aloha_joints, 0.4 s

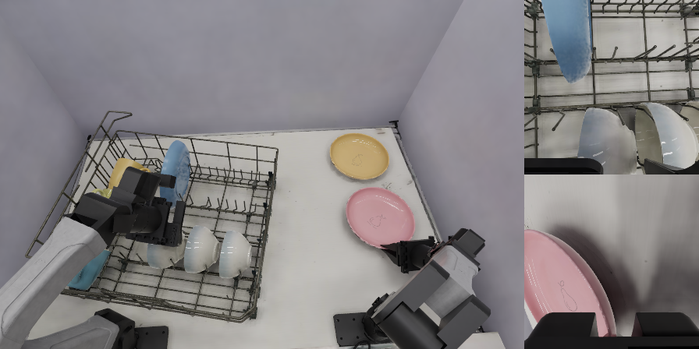R joints -55 67 25 -31 -33 39, 191 -375 36, 59 11 -80, -80 1 -60, 6. L joints -26 66 60 -58 -1 -12, 203 198 149, 39 -18 -90, -26 -96 8, 74. Camera -105 -21 844, 57 -3 -82, -6 -100 0
[-0.459, 1.154, 1.044, -1.016, -0.014, -0.211, 1.00, -0.955, 1.165, 0.434, -0.534, -0.575, 0.678, 0.08]

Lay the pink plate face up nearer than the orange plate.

[-0.454, 1.171, 0.984, -0.956, -0.015, -0.205, 1.00, -0.954, 1.181, 0.408, -0.459, -0.574, 0.680, 0.00]
